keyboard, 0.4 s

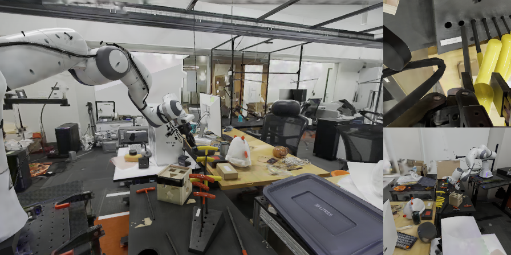R 24 339 1024, 45 89 0, 3 -2 100, 19. Camera 562, 0 20 98, 100 0 0

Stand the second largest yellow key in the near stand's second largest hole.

> d14 r90 s40 k1 q8 x18
